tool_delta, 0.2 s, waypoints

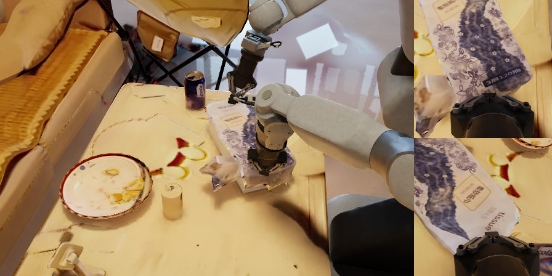R 65 791 1087, -35 90 -26, -90 -24 38, 0. L 140 801 813, 0 95 30, 100 2 -7, 0. Camera 851, 0 64 77, 100 0 0

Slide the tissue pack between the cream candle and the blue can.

R491493495498497500500 L517471502500503498500
